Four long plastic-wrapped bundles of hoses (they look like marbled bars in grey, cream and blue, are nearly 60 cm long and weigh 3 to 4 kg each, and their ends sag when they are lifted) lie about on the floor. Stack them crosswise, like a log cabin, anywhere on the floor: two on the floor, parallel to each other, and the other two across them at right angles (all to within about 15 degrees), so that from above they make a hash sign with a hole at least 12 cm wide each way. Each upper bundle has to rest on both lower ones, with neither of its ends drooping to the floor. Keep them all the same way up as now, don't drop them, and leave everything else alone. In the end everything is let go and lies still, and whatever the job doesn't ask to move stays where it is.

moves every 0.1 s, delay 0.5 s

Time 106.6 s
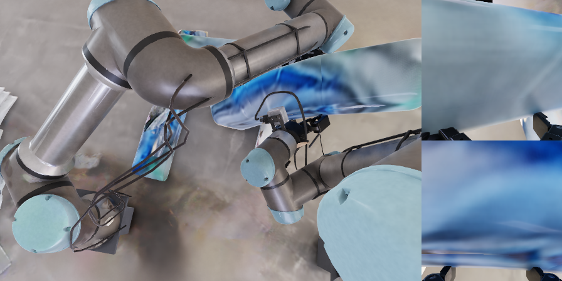C574 R574676321563550559568427489088 L572676344512573433423550540087

R502506488501508502500 L509511483497500497500
R502506488501508502500 L509511483497500497500
R502506488501508502500 L508512483497500497500
R501506488501508502500 L508511483497500498500
R501506488501508502500 L508511483497499498500
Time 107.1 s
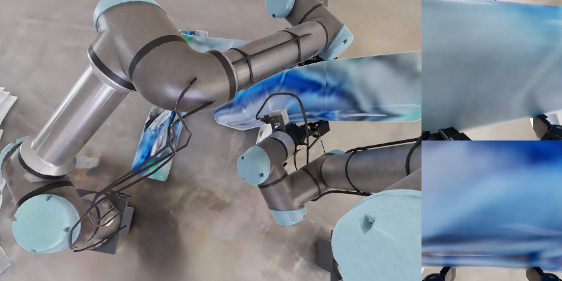C574 R574677317567552553569429483088 L576679340514570430426555540087

R500506489502508502500 L507510483497499498500
R500506489502508502500 L506510483497499499500
R500505490502507502500 L505509485
R500504491501506502500 L504507486498498499500
R500502494501504502500 L503505489
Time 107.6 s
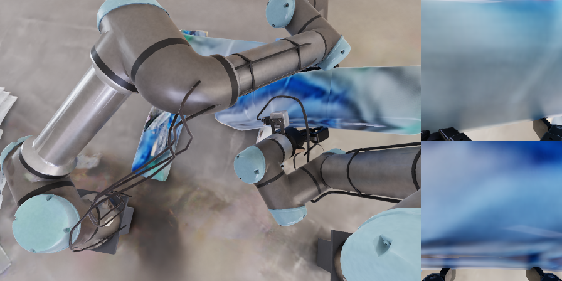C574 R575680314570553548568431477088 L579681335516568428428558538087

R500501496501503501500 L503503492
R500500498 L502501494
L502500496
L502499497
R499498501 L501499498
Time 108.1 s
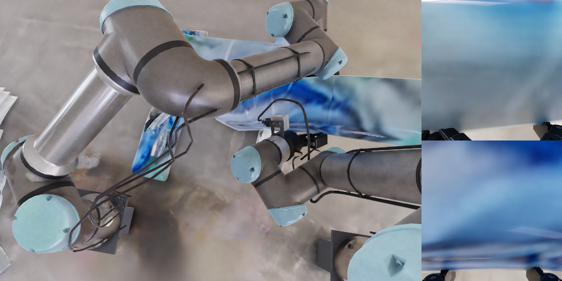C574 R576682310572554543568432471088 L580684331518566427428560536087

R499498501 L501499498
R500498501 L501499499
R500498501 L501498499
R500498501 L501498499
R500498502 L501498499
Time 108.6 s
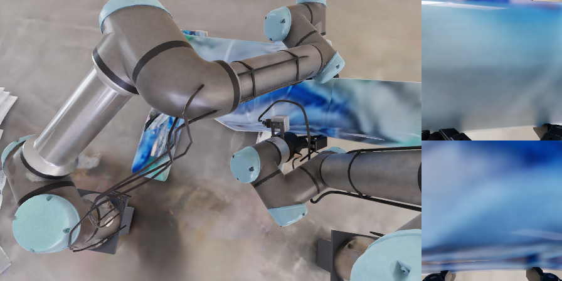C574 R576683309573555541568433469088 L581685330519565427428560535087

R500498502 L501498499
R500498502 L501498499
R500498501 L501498499
R500498501 L501498499
R500498501 L501498499
R500498501 L501498499499499501500
R500498502 L501498498
R500498502 L500498498499498503500
R500497502 L500498498499497503500
R500497502 L499497498499497504500
R500497502501501500500 L500498497499497503500
R500497502 L500498497499498502500
R500498503502501501500 L501499497
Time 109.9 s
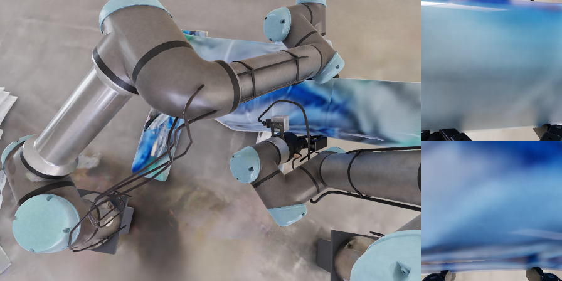C574 R576683309573555541568433469088 L580685329519565426428560534087

R501498503 L501499496499499502500
R502499504503500503500 L503501496500499503500
R503501504504500503500 L504502496500500504500
R505504503504500505500 L506505495501500505500
R506506503504500506500 L507508494501500506500
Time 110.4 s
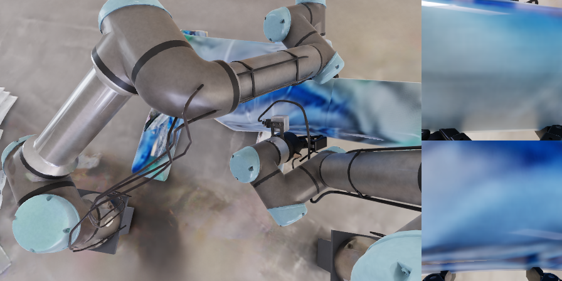C574 R576683309573555541567433469088 L580685329519565426425558532087

R507509502504500507500 L508511493502500507500
R507510501505501508500 L508512493502500508500
R507511500505501508500 L507514491502500509500
R506512498505501508500 L507514490502500509500
R505512497506501509500 L505515489503500509500
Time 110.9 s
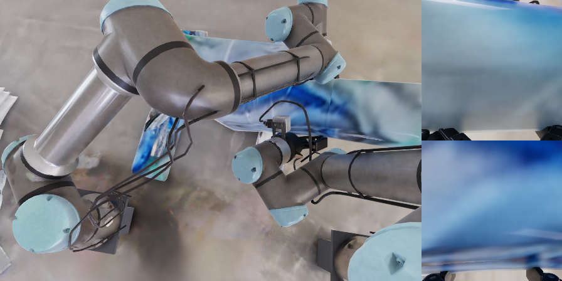C574 R576684309572556542569435468088 L580686329517566427423555532088

R504513497506500509500 L504515489503500509500
R502513496506500509500 L503515488503500510500
R501513496506500509500 L502516488503500510500
R500513496505500509500 L500516488502500510500
R499513496505500509500 L499516488502500510500
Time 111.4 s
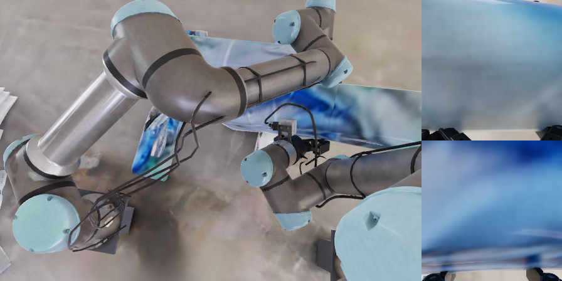C574 R578688308567561543574442466088 L582689328512569429419548533088

R497513496505501509500 L497516488502500509500
R496513496505501509500 L496515488503500509500
R494513497505501509500 L494515488503500509500
R492513497506500509500 L492516489503499510500
R491513497506500509500 L490516489503499510500
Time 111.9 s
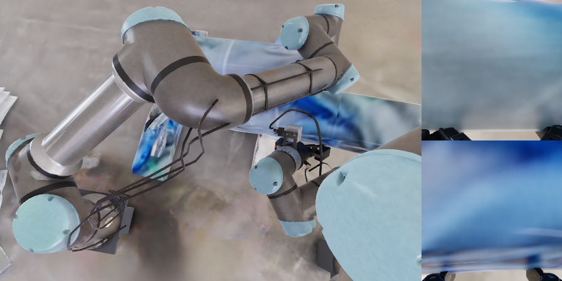C574 R578693306561565546579451464088 L582694326505573432415539535088

R490513498506499509500 L488517489502498510500
R489512498505499509500 L487516490502498510500
R488511498505498509500 L486516490502498510500
R489510498505498509500 L487514490502498509500
R489508499505498509500 L487512490502498509500
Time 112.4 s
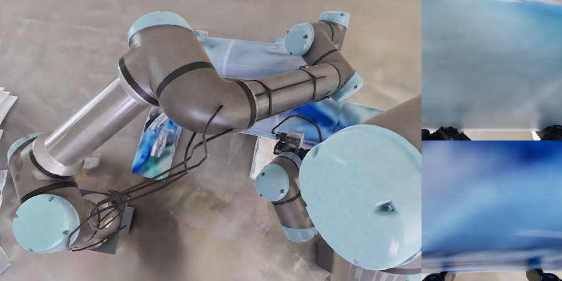C574 R577698304555569548584459463088 L581698324498575434412530536088

R490506499505498508500 L488510491502498508500
R492504500504499507500 L490507492502498507500
R494501501504499505500 L493503493501498506500
R496499501503500504500 L495501493501498504500
R498498502503500503500 L497499494500499503500
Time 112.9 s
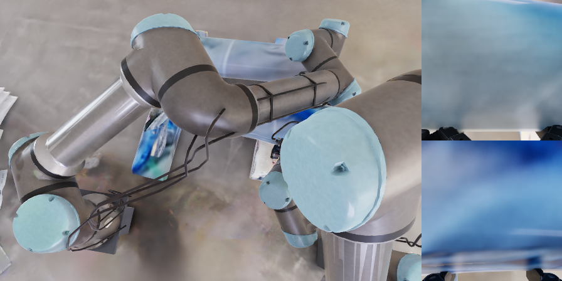C574 R573703302547572551588469463088 L577703322492577436409520535088

R499497503503500502500 L499498494
R500497503 L500498495
R501497503 L501498495
R501496503 L501498495
R501496503 L501498495
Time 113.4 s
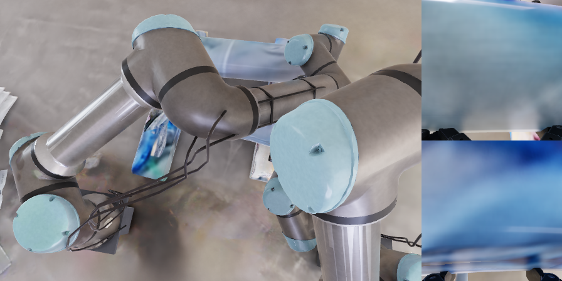C574 R571705301541574553590475464088 L574706321488577438407513534088

R501496504 L501498495
R501496504 L501498495
R501496504 L501498496
R501496504 L501498496
R501496504 L501498496
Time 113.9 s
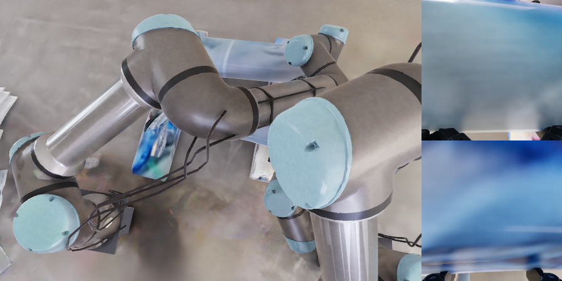C574 R570705301540574554591477465088 L573706321487577438407512534088

R501496504 L501498496
R501496504 L501498496
R501495504 L501496495
R501494504 L501495495
R500491504502501502500 L500492496500500502500
R499488505503501503500 L498488496501500504500
R495483505504501505500 L494484497501500505500
R491481506504501507500 L491481497502499506500
R486478507504501508500 L485478498502499507500
R481476508505501508500 L480477499502499508500
R475476509505500508500 L475476500502499509500
R471475510505500508500 L470476500502499509500
R467477510504499508500 L466478501502499508500
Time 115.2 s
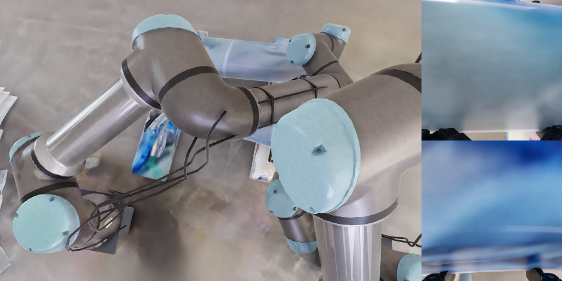C574 R570704301539574554591479465088 L573705321486577438406510534087

R464478511504499507500 L462479502502498507500
R462482510504498506500 L460483502502497506500
R460484510503497505500 L457487502501497504500
R459488509503497503500 L456491501501496503500
R458491509502496502500 L455494501501495501500
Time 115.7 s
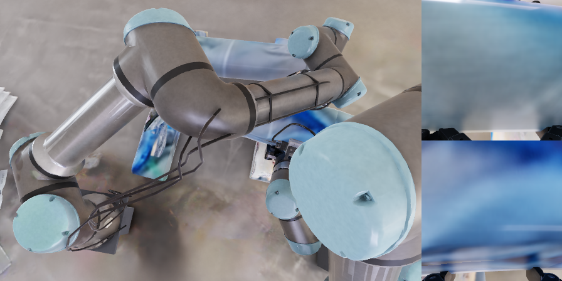C574 R564699302533576556592487464088 L567699322480578440406502533087

R458492508502496501500 L454496500501495501500
R458493508502496501500 L454497500501495500500
R458494507502496501500 L454498500501495500500
R458494507502496501500 L454498500501495500500
R458494507502496500500 L454498500501494500500
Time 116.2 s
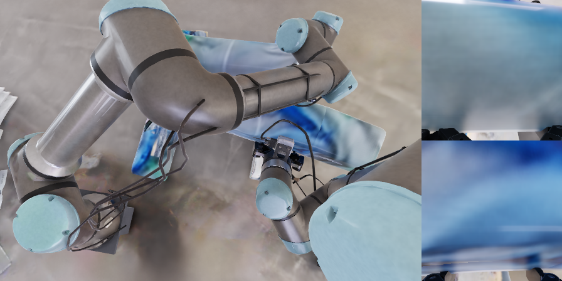C574 R552695303526577559594493467088 L554694324477578442405495531087

R458494507502496500500 L454498500501494500500
R458494507502496500500 L454498500501494500500
R458494507502496500500 L454498500500494500500
R458494507502496501500 L455499500500495500500
R459494507502496501500 L456499499500495500500
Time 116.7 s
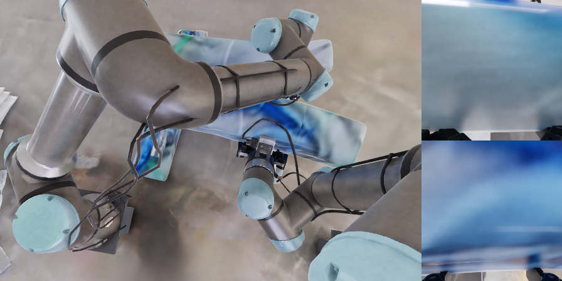C574 R539694304523577560596494471088 L540694325479579442404494526087

R461496507502496501500 L458501499501495500500
R463497507502496500500 L460502499501495500500
R467501507502496500500 L464505499501495500500
R470504506502496500500 L467509499501495500500
R474509506502497500500 L472513498501495500500
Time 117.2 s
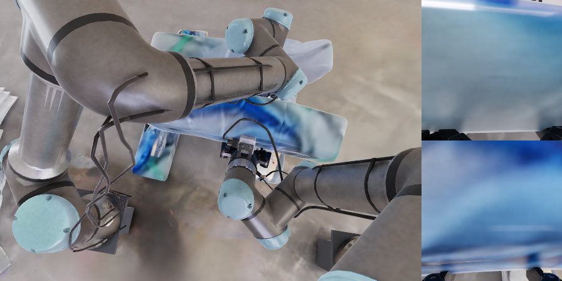C574 R526694304520577561597494476088 L527694325483579442402494521087

R478512505502497501500 L475516498500496500500
R483515505 L481519498500496500500
R487516505 L486520497
R491517505 L491521497
R495517505 L495522497
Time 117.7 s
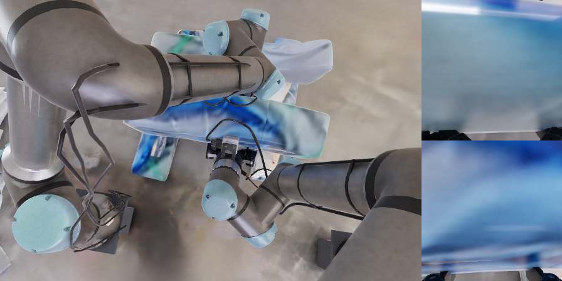C574 R515695305517577562598494481088 L515695326486580442401494516087

R497516505 L497522497
R498515505 L498521497
R499513505 L499519496
R499511504 L499517496
R499509504 L499514496
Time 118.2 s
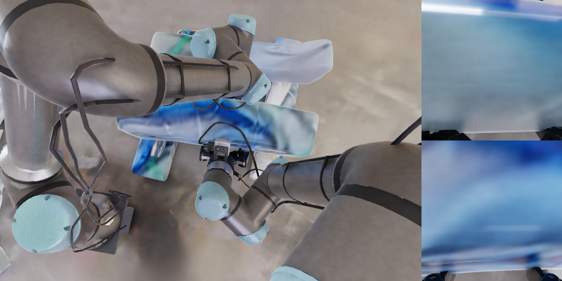C574 R511701305515577562599494484088 L509701326488581443401494513087

R499507504 L499513497
R499505504 L500510497
R499503504 L500508497
R499500504 L500506497
R500499504 L500504497
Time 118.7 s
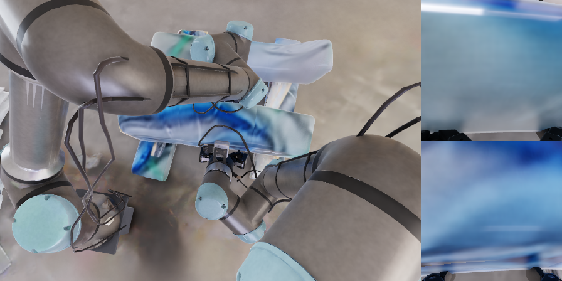C574 R510707305515577562599494484088 L509706326488581443401494512087

R500497504 L500503497
R500497504 L500502497
R500496504 L500501497
R500496504 L500501497
R500496504 L500501497
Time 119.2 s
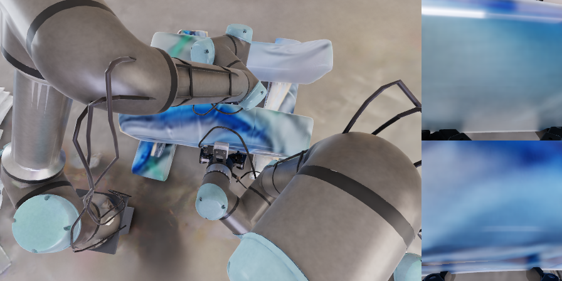C574 R510709305514577562599494484088 L509709326488581443401494512087

R500496504 L500501497
R500496504 L500501497
R500496504 L500501497
R500496504 L500501497
R500496504 L500501497
R500496504 L500501497
R500498504 L500503497
R500499504 L500504498
R500503503501500500500 L501507498
R500506503 L500510498500500500500
R500509502 L501512499
R500511502 L501514499
R500513501 L500515499
R500513501 L500516499
R500514500500500500500 L500516500501500500500
R500514499 L500516500502500500500
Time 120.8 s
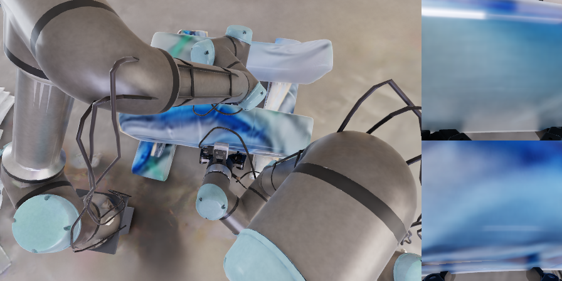C574 R510710305514577563599495484088 L509710326488581443401494512087

R499514497 L501516503504500500500
R499514495499500500500 L501516506506500499500
R498512491498500500500 L502514510508500499500
R498510488 L502512514509500499500
R498507485497500500500 L502509517510500499500
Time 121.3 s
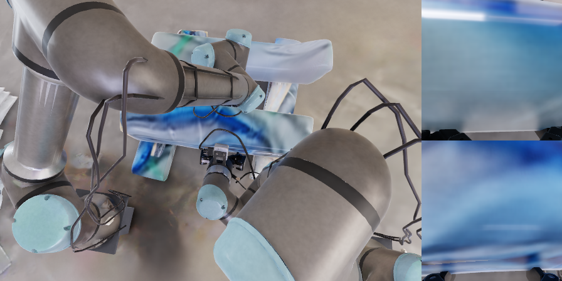C574 R510714305514576563599494484088 L509714326488581443401494513087

R498505483496500500500 L502507518510500499500
R499502482495500500500 L503503518510500499500
R498499483495499501500 L503499518509500499500
R498488486495499501500 L503489515508500499500
R498479489495499501500 L502479512506500499500
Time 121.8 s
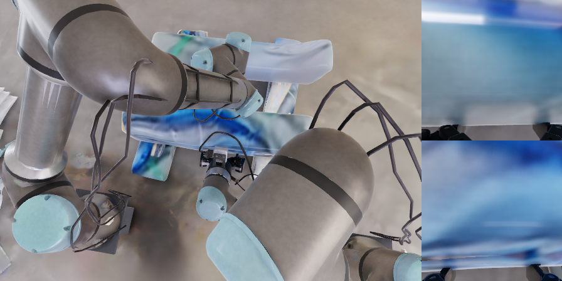C574 R510718303514577562599494484088 L509718328488585449401494512087

R499462492496500501500 L502463508504500499500
R499448495 L501449505
R500433497 L500434502
R501422498 L500423500
R501413499 L500414500
